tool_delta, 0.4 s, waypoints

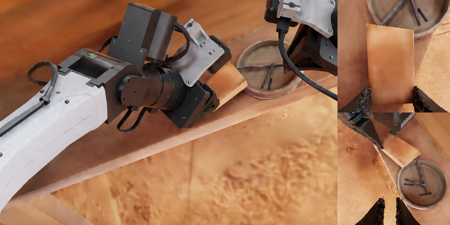R 37 599 396, -66 74 14, 21 0 98, 14. L -100 693 412, 41 85 32, 63 -1 -78, 44. Camera 710, -19 86 48, 98 22 0

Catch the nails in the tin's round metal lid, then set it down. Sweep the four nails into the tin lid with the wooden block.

R498498496500499500499 L500500500500500499494
